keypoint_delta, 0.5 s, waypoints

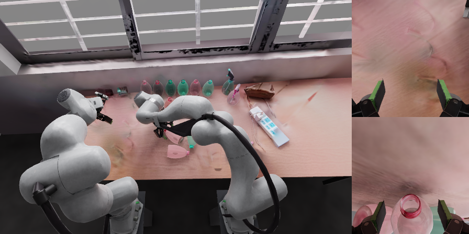R -61 1196 539, 50 79 -35, 57 0 82, 88. L -433 1017 550, 17 97 18, 91 -8 -41, 87. Camera 1219, -2 87 49, 100 2 0

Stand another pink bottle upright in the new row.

R511509492503499504498498496 L500500500504500498496500502
